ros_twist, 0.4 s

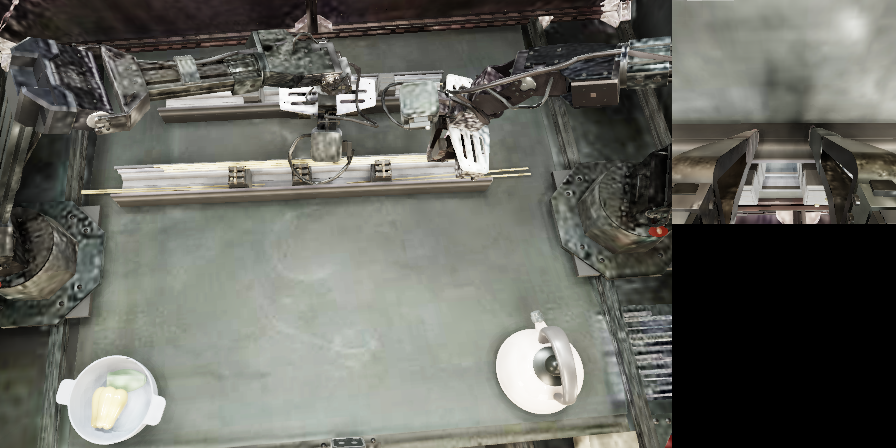R 87 -162 121, 1 39 -92, -100 3 1, 0. L 237 -14 31, 27 -2 -96, 4 100 -1, 44. Camera -283 11 831, 36 -2 -93, -8 -100 0

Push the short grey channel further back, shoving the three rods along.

right_twist: {linear: {x: 0.000, y: 0.000, z: 0.000}, angular: {x: 0.00, y: 0.00, z: 0.00}}
right_gripper: {position: 0.000}
left_twist: {linear: {x: -0.020, y: 0.000, z: 0.013}, angular: {x: 0.00, y: 0.00, z: 0.00}}
left_gripper: {position: 0.042}
